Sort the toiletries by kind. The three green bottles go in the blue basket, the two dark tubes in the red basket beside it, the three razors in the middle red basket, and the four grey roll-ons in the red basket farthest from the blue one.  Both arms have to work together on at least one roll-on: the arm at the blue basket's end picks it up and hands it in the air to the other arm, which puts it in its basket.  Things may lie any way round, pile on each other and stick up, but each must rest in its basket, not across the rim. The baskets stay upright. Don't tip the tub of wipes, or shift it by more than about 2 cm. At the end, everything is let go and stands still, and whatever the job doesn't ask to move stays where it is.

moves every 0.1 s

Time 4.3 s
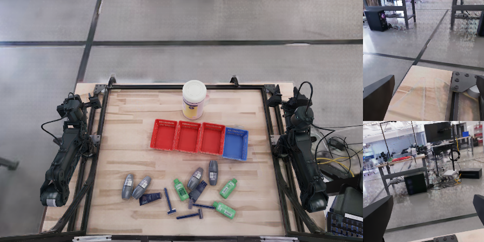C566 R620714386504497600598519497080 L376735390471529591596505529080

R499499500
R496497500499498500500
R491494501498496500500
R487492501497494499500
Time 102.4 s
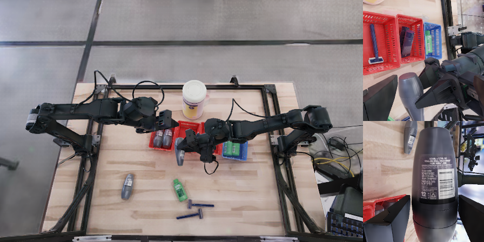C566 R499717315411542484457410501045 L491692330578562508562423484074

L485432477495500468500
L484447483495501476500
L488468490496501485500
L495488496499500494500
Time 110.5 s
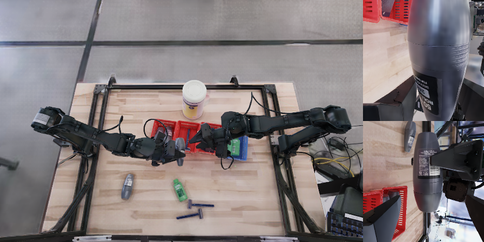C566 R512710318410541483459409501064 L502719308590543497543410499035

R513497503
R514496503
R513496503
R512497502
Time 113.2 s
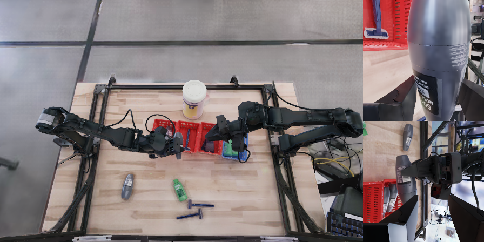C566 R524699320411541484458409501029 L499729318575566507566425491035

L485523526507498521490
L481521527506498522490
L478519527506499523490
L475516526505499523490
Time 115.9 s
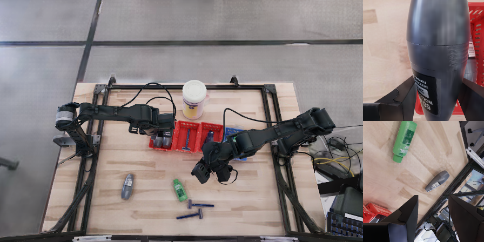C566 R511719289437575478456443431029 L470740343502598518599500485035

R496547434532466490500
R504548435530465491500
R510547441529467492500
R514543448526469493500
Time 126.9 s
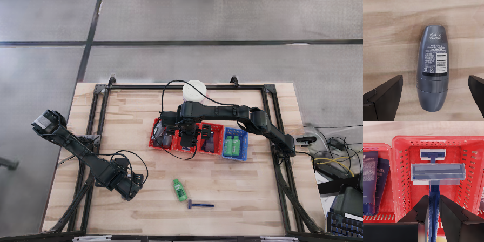C566 R509741337501600502401500515009 L438750287499600499600500493064

R504509499
R501513500
R500516501
R500515500
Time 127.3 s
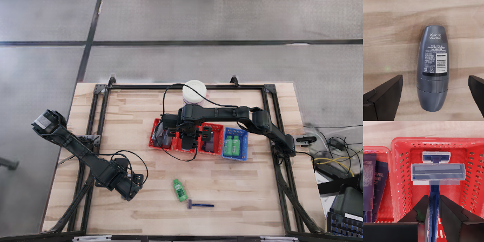C566 R509746337501600502401500515009 L438750287500600499600500493064

R500511500
R500511500
R499512500
R500516500
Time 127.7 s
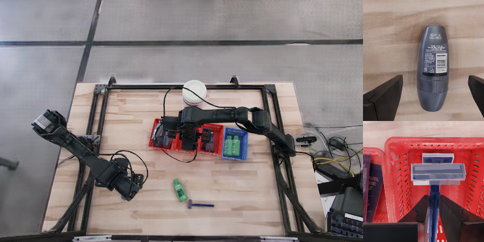C566 R509751337500600502401500515009 L438750287500600499600500493064

R500515500
R500511500
R500508500
R499508501
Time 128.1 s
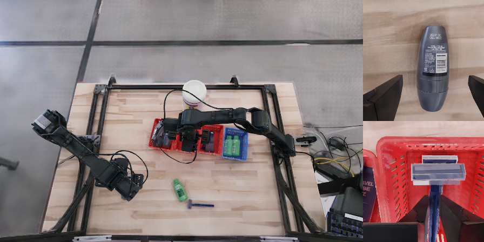C566 R509755337500600502401500515009 L438750287500600499600500493064

R500508500500501500514
R501506500500501500507
R501503500500501500505
R500501501
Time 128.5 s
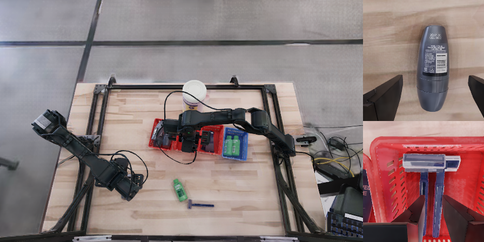C566 R509757337500600502401500516016 L438750287500600499600500493064

R500493501
R500487501
R499487500
R501487500
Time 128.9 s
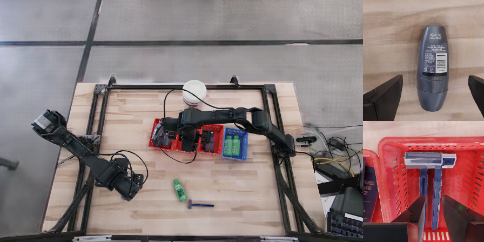C566 R509753337500600502401500516016 L439750287500600499600500493064

R501485500
R500484500
R500484501
R501486500
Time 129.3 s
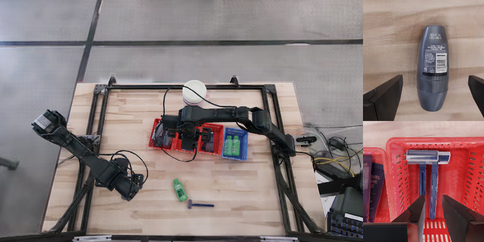C566 R509747337500600502401500516016 L439750287500600499600500493064

R500486500500500500517
R500485500500500500517
R500487500500500500510
R501494500
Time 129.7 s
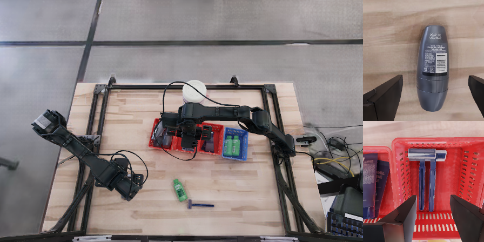C566 R509742337500600502401500516032 L439750287500600499600500493064

hold
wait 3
R500501497500498500500
R499501488501491501500
R497503475501483501500
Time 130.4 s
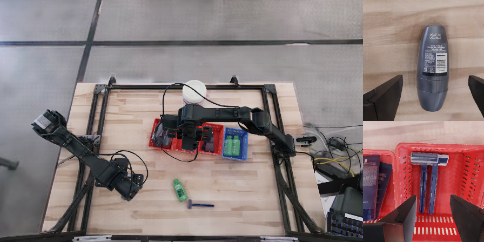C566 R509742334500600502400500509032 L439750287500600499600500493064

R496503461502475501500
R497504451502468501500
R500505443502463501500
R503506437502459502500
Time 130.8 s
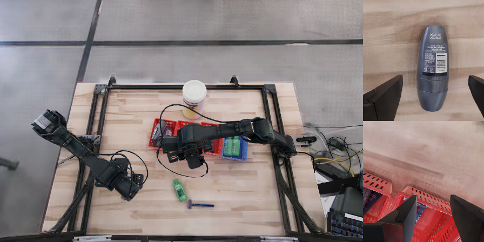C566 R508744313497600502407498464032 L439750287500600499600500493064

R507507433503456502500
R512507431503455502500
R516506432503456502500
R520506436503458502500
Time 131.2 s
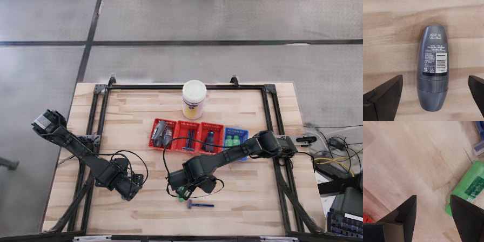C566 R513747286494600502445498417032 L439750287500600499600500493064

R521506442503460502500
R521505451503465502500
R519504460502471502500
R516503471501479501500
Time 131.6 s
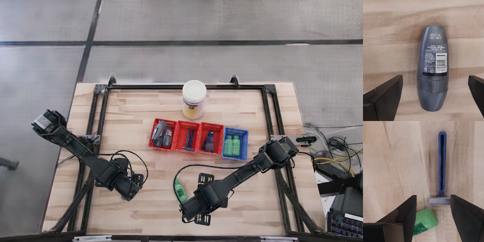C566 R521749267491600501488500401032 L439750287500600499600500493064

R510502483501487501500
R504500494501495501500
hold
hold
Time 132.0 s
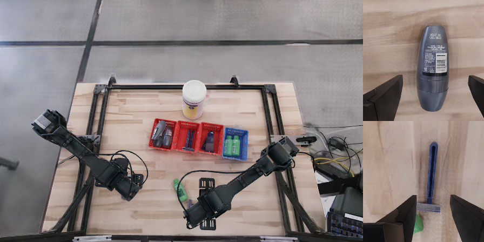C566 R523749264490600501496500400032 L439750287500600499600500493064

hold
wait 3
R500506499500501500500
R501512498499503500500
R502515499500504499500
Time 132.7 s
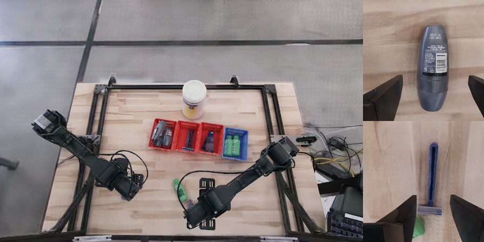C566 R523752264490600501493500400032 L439750287500600499600500493064

R502515499500503499500
R502514499500503500500
R500514499
R499514499
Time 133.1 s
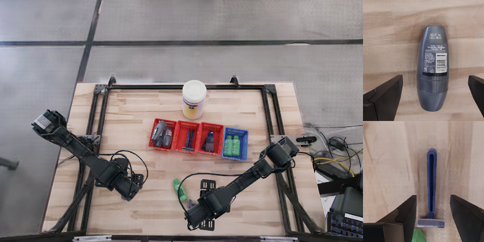C566 R523757264490600501489500401032 L439750287500600499600500493064

R499511499
R499509500
R499510500
R499510500
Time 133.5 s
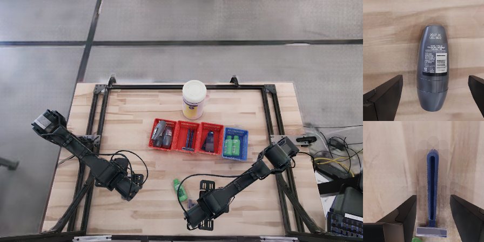C566 R523761264490600501489500401032 L439750287500600499600500493064

R500509500
R500506500
R499505500
R499503499
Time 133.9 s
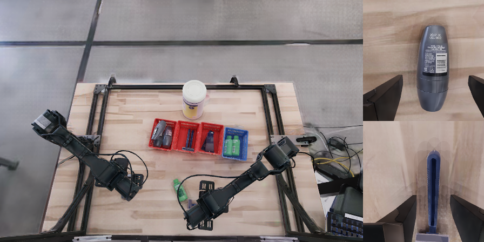C566 R523763264491600501489500401032 L438750287500600499600500493064

R500503500
R500502500500500500467
R500502500500499500467
R500502500500499500480
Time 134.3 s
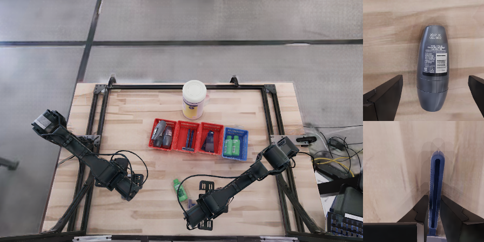C566 R523764264490600501489500401010 L438750287500600499600500493064

R500501500500500500491
R501501500500500500491
R500500499500500500491
R500495500
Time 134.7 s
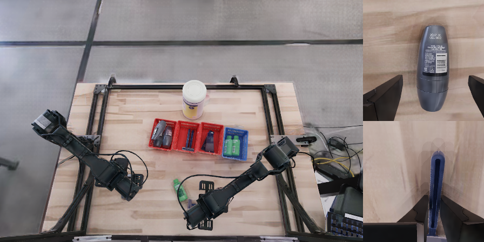C566 R523764264490600501490500401010 L438750287500600499600500493064

R501489500
R500487500
R500486500
R500485500
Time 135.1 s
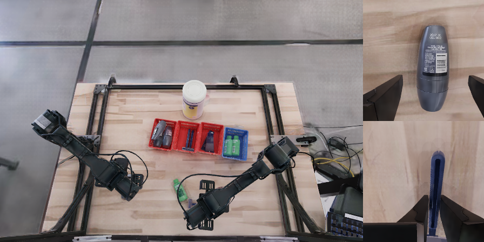C566 R523759264491600501490500401010 L438750287500600499600500493064

R499485500
R500485500
R500485500
R500489499
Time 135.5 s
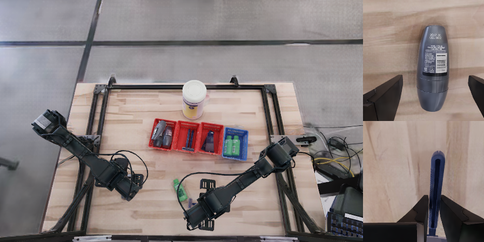C566 R523753264491600501490500401010 L438750287500600499600500493064

R500489500
R500487500
R500484500
R501485500
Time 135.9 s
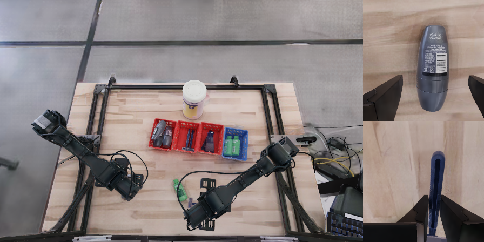C566 R523748264491600501489500401010 L438750287500600499600500493064

R500485500
R500489500
R500495499
hold
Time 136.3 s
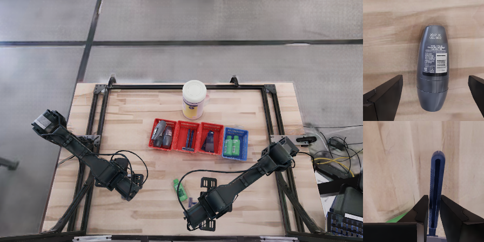C566 R523745264490600501489500401010 L438750287500600499600500493064

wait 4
R498501505499504500491
R495502511499508500491
R497502510500507499491
R496500510500506499491
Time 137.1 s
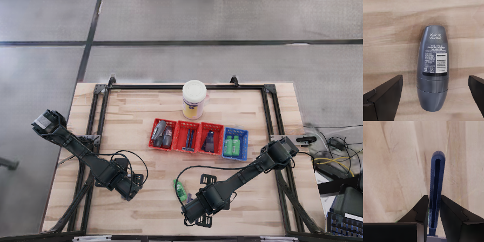C566 R521745267491600501481500402010 L438750287500600499600500493064

R494499511499507500491
R492499513499509500491
R493500514499510499491
R495499510500507500491
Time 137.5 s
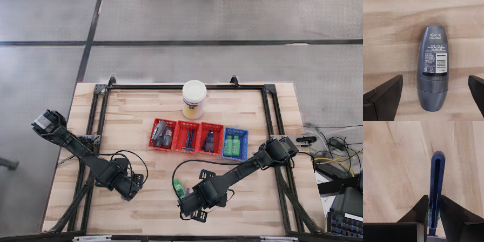C566 R519745272491600502470499405010 L438750287500600499600500493064

R495500510500507500491
R494499512499508499491
R493499514499509500491
R494499514499509500491
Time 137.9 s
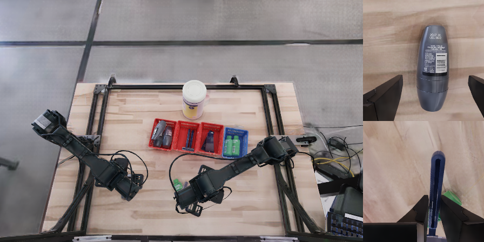C566 R516745277492600502460499408010 L439750287500600499600500493064

R496500511500507499491
R495500511500507499491
R494499512500508500491
R494499513499509500491
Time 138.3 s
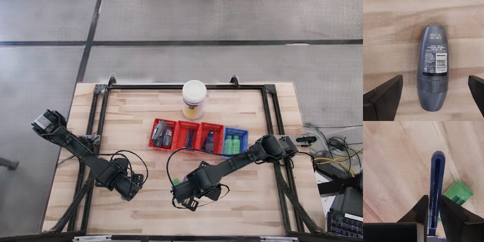C566 R515744281492600503451499413010 L439750287500600499600500493064

R494499515499509499491
R495499511499507499491
R497500511500507499491
R496499513500508500491
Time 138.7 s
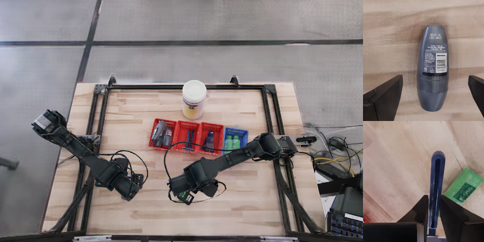C566 R512744286493600503442498419010 L439750287500600499600500493064

R495499515499509500491
R495499514499509499491
R496499511499507500491
R497499512500507500491
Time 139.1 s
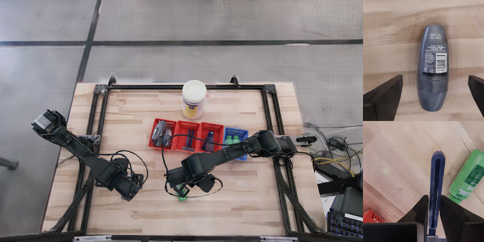C566 R511744291494600503433498426010 L439750287500600499600500493064

R497500513500508499491
R496499514500509499491
R496499514499509500491
R496500512499507500491
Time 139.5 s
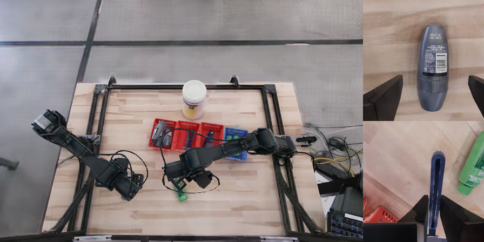C566 R509744297495600503425498434009 L438750287500600499600500493064

R497500512499507499491
R497499513500508500491
R498499515500509500491
R497499515499509499491
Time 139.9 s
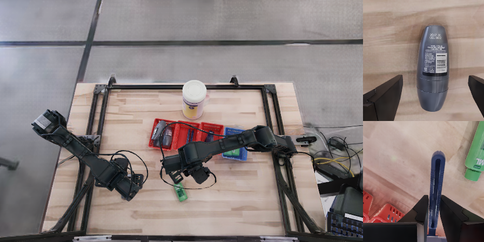C566 R508743302495600503418497443009 L438750287500600499600500493064

R497499513499507499491
R498499512500507500491
R498500513500508500491
R498500515500509499491
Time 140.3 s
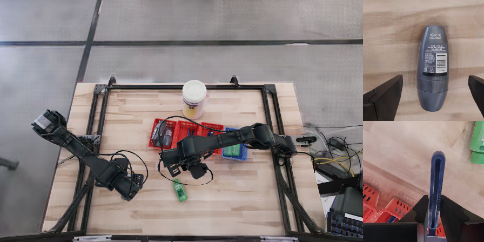C566 R507743307496600503412498452009 L438750287500600499600500493064

R498498516499509500491
R498498512499507500491
R499500512500507500491
R498499514500508500491
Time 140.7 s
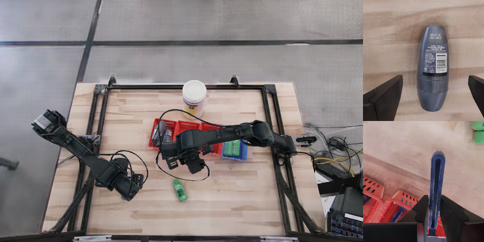C566 R506743312496600503408498462009 L438750287500600499600500493064

R498500515499509499491
R499498516499509499491
R499499512500507500491
R500500512500508500491
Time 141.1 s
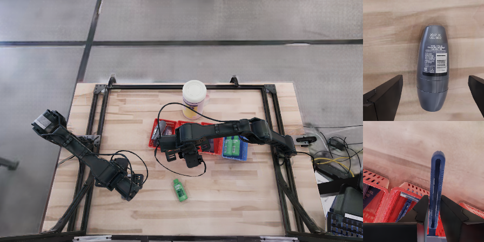C566 R506743318498600503404498473009 L438750287500600499600500493064

R500500513500508500491
R500499516499509499491
R500499516499509499491
R498499512500507500491
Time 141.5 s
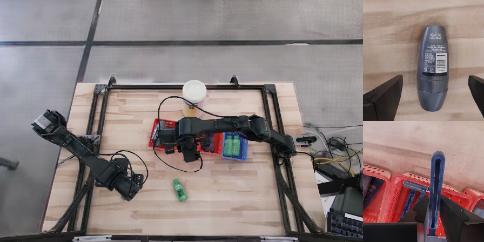C566 R506742324498600503401499484009 L439750287500600499600500493064

R500500512500507500491
R500499513500508500491
R501499515499509500491
R500498516499509500491
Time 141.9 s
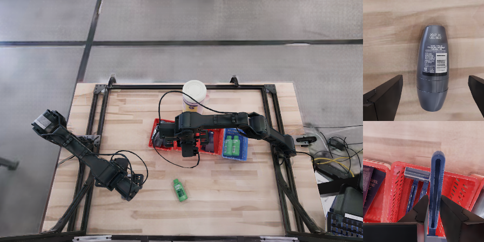C566 R505742329498600503400498495009 L439750287500600499600500493064

R501500513500507499491
R501500513500507499491
R501501514500508500491
R501502514499509500491
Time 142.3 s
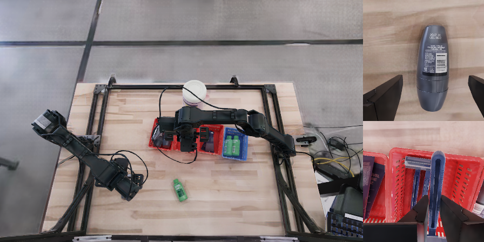C566 R506742334500600502400499506009 L439750287500600499600500493064

R502502510499506499491
R501504509500505499491
R501506510500506500491
R501509509500505500491
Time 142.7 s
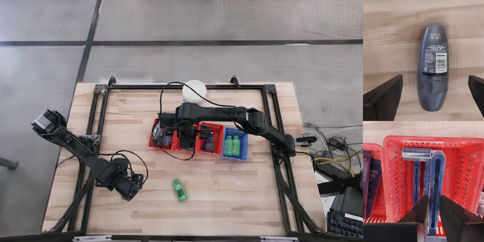C566 R507744338500600502401500514009 L439750287500600499600500493064

R501511506500504500491
R500512502
R500514501
R500515501
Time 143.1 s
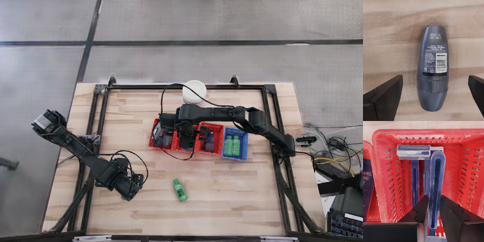C566 R507749339500600502401500517009 L439750287500600499600500493064

R500515500
R501515500
R501513500
R501511501
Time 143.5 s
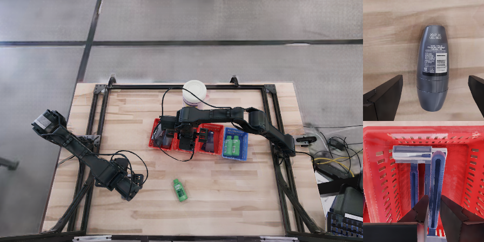C566 R507754339500600502401500517009 L439750287500600499600500493064

R500509500
R500508500500500499514
R500505501500500499508
R500502500500500500506
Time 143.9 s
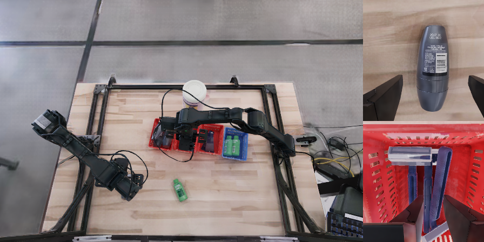C566 R507757339500600502401500517018 L439750287500600499600500493064

hold
R501495500
R500487500
R499486500
